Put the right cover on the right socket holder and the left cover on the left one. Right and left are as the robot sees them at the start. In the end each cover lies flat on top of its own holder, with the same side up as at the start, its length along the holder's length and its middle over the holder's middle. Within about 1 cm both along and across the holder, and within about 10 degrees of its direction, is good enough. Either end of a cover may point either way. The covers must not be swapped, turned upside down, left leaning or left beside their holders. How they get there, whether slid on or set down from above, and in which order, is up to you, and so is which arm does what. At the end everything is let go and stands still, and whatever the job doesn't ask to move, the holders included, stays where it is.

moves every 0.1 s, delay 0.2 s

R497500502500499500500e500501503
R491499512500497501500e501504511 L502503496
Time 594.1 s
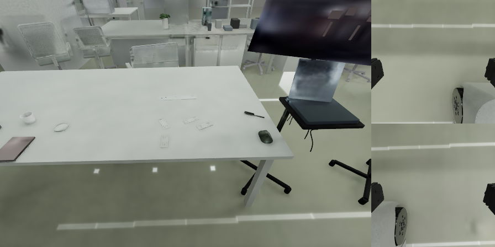C540 R607737281503591541600498498082e608639169 L393733288502590543600497503082e388640174 E500540

R478498523499493503500e501508522 L503504496
R466496533499489505500e500510532 L502503497
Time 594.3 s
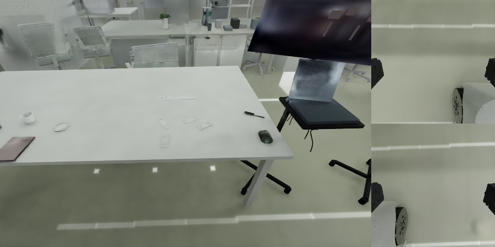C540 R605737281501592540600499500082e608640171 L393733289502590543600497503082e388640174 E500540

R456492541499486506500e500511541 L501502498
R447486547499482506500e500511550 L501502498
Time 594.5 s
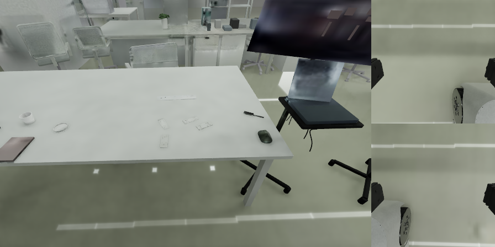C540 R598736288494592540600503508082e608642177 L393733289502590543600497503082e388640174 E500540

R440479551500478506500e499509557 L501502498
R436470553501475507500e500506564 L501501498
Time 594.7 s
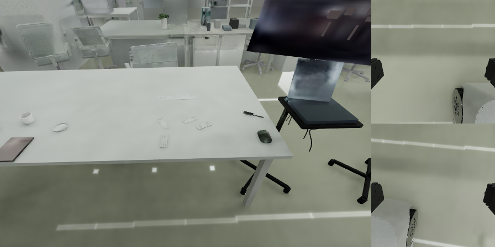C540 R585734298484592537597508522082e607645187 L393733289502590543600497503082e388640174 E500540

R434461553502471506500e500501570
R435454551503468505500e499495575
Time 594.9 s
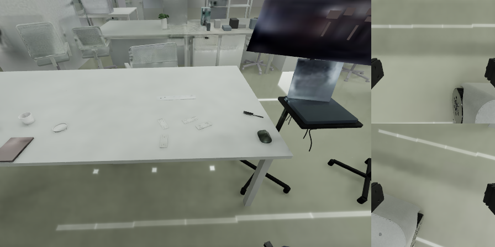C540 R567726311469590531588514546082e607646204 L393733288502590543600497503082e388640174 E500540

R439448546504467504500e500488577
R445442541504465503500e500481578
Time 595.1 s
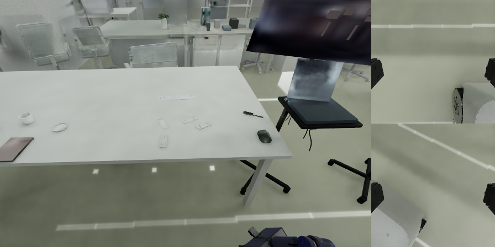C540 R556719319461588526577516561082e607645216 L393733288502590543600497503082e388640174 E500540

R454439534505464501500e500474576
R462435530506464500500e501467574
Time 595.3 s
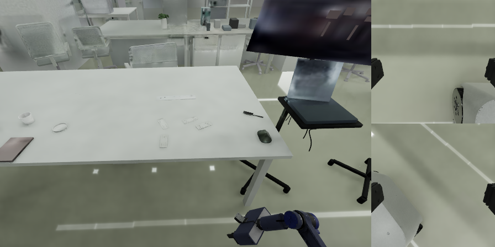C540 R543707327453586517557516580082e607642232 L393733288502590543600497503082e388640174 E500540

R473437524506466499500e501463567
R483437521506468498500e501458563
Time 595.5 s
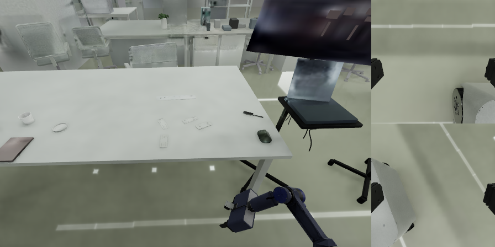C540 R534693332449586507532512594082e607635248 L393733288502590543600497503082e388640174 E500540

R491439516506469497500e502455556
R499442514506471496500e502454549
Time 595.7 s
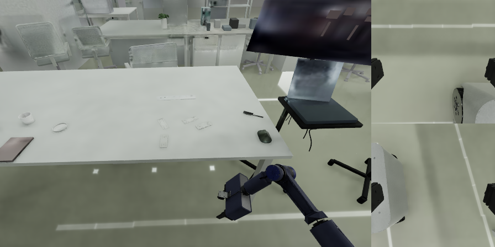C540 R529680336449586497507508599082e607627261 L393733288501590543600497503082e388640174 E500540

R504445513505475496500e501454542
R507451510504479496500e502457535
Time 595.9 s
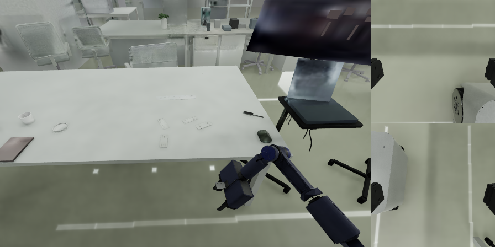C540 R529665338454588488480503598082e607615274 L393733288501590543600497503082e388640174 E500540

R510459508503483496500e502462527
R510466507502486496500e501468521
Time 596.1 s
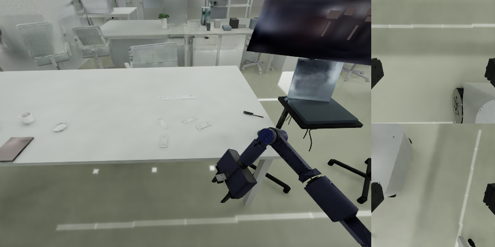C540 R529658339458589484468501595082e607609279 L393733288501590543600497503082e388640174 E500540

R508475506502490498500e501476514
R506485504501495499500e502487508
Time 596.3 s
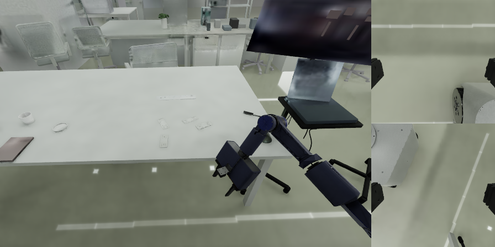C540 R531650340462591481457501590082e607602284 L393733288501590543600497503082e388640174 E500540

R505494503e502495503
R503499502
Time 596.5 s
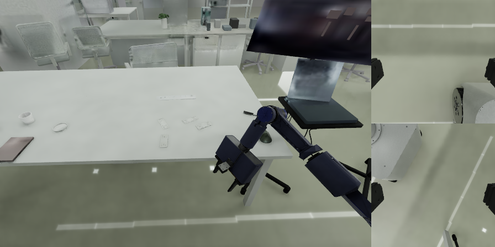C540 R532647341463591480453501588082e607599286 L393733288501590543600497503082e388640174 E500540

R502500502
R503500502
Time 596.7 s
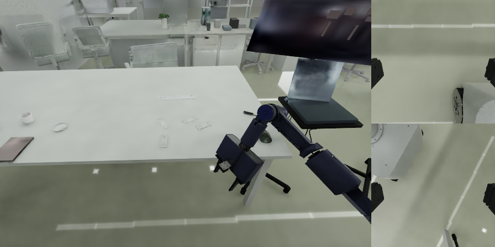C540 R532647341464591480453501588082e607598286 L393733288501590543600497503082e388640174 E500540

R503500502
R503500502
R502500502
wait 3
L504499503e501501503
L517493513499500498500e504504511
L535485525499499495500e507508522
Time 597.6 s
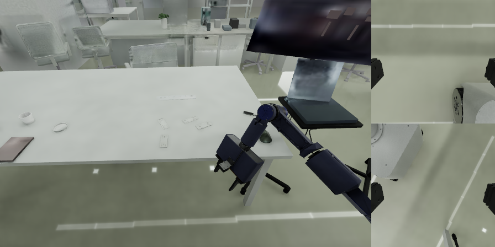C540 R532647341464591480453501588082e607598286 L395733289502591542600497502082e389640175 E500540

L552475536499499494500e511510533
L562465541498500494500e515511542
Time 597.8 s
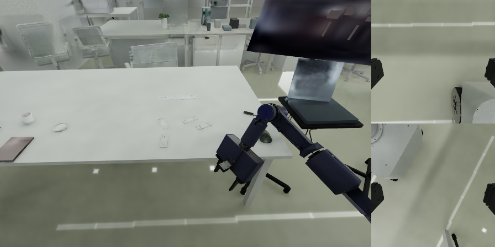C540 R532647341464591480453501588082e607598286 L403729295505591541600494503082e390642180 E500540

L570454546498501493500e517511551
L576444545498501494500e520508557
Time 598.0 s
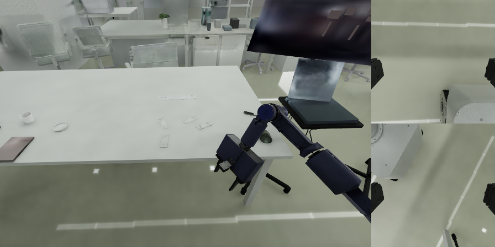C540 R532647341464591480453501588082e607598286 L414724301508591540599490503082e393644187 E500540

L576435540498502496500e522504562
L574427535498503498500e523499565
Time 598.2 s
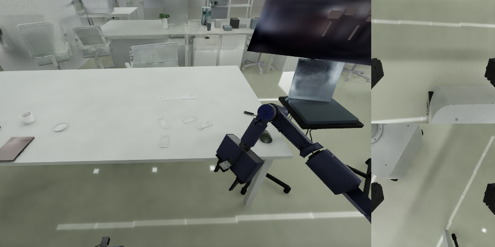C540 R532647341464591480453501588082e607598286 L430713310512592538599485503082e397645199 E500540

L566424526499502501500e523494565
L558421519500502503500e523489564
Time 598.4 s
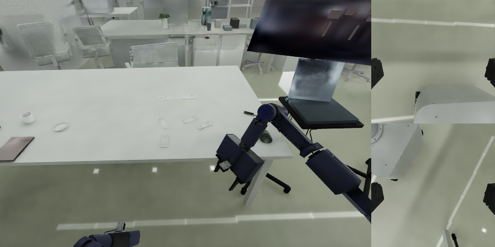C540 R532647341464591480453501588082e607598286 L446698317515592536599484502082e402645212 E500540

L549423512501502504500e523485560
L540428505502502506500e522481554
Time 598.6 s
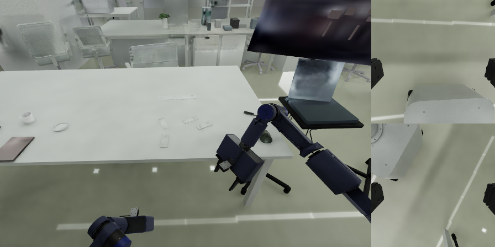C540 R532647341464591480453501588082e607598286 L462677321513593535599486501082e408643228 E500540

L529436501504501507500e519480547
L521444497504500507500e517480540
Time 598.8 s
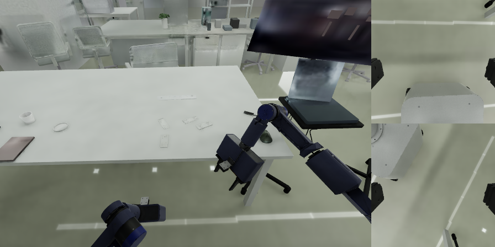C540 R532647341464591480453501588082e607598286 L470663321508593536600491500082e413639239 E500540

L514455496504500507500e514482531
L509467497503500506500e511486523
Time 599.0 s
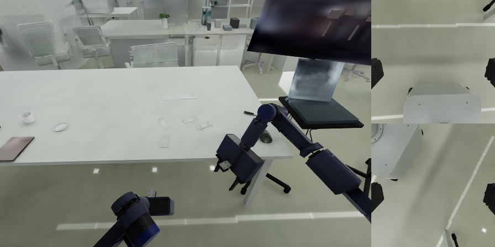C540 R532647341464591480453501588082e607598286 L474651320503592539600496500082e416635247 E500540

L505481498502499503500e506491513
L502493499e502497505
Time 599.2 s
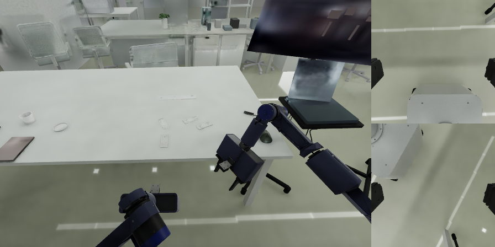C540 R532647341464591480453501588082e607598286 L475646320501591540600500500082e418633250 E500540

hold
hold
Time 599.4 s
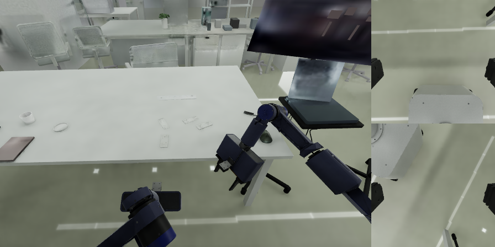C540 R532647341464591480453501588082e607598286 L476644319500591541600500500082e419632252 E500540

hold
hold
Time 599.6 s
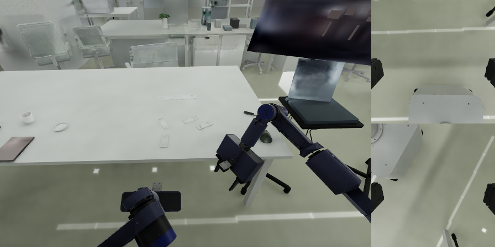C540 R532647341464591480453501588082e607598286 L476644319500591541600500501082e419631252 E500540

B505500501
B510501501
B514501500
B518502500
B519502500
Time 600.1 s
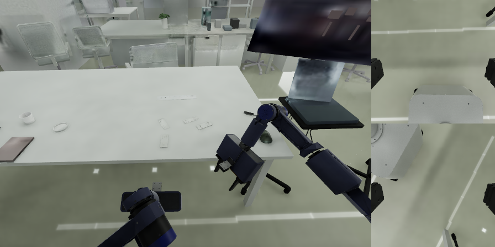C540 R532647341464591480453501588082e607598286 L476644319500591541600500501082e419631252 E500540

B519503500
B519503500
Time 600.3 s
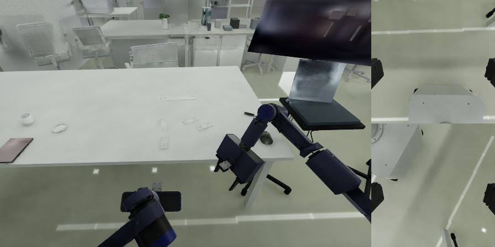C540 R532647341464591480453501588082e607598286 L476644319500591541600500501082e419631252 E500540

B519503500
B519503500
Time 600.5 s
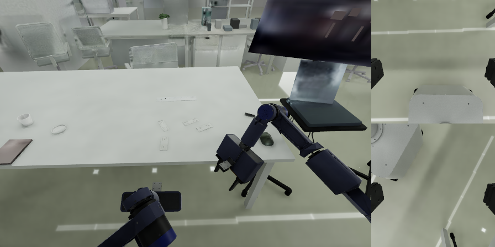C540 R532647341464591480453501588082e607598286 L476644319500591541600500501082e419631252 E500540

B519503500
B519503500
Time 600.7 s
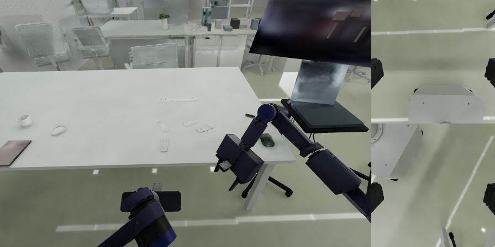C540 R532647341464591480453501588082e607598286 L476644319500591541600500501082e419631252 E500540

B519503500
B519503500
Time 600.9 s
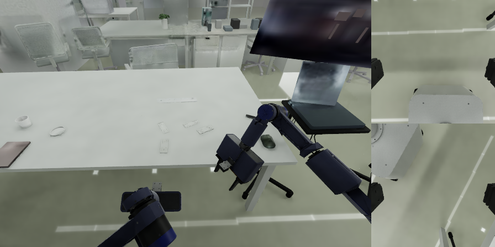C540 R532647341464591480453501588082e607598286 L476644319500591541600500501082e419631252 E500540

B519503500
B519502500
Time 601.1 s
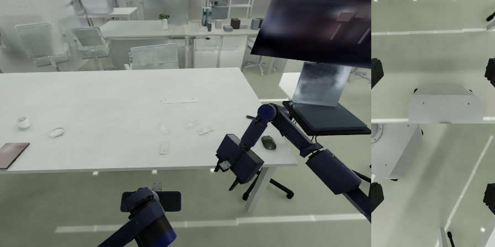C540 R532647341464591480453501588082e607598286 L476644319500591541600500501082e419631252 E500540

B519502500
B519502500
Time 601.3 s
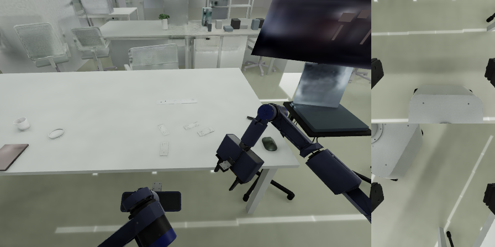C540 R532647341464591480453501588082e607598286 L476644319500591541600500501082e419631252 E500540

B519503500
B519503500
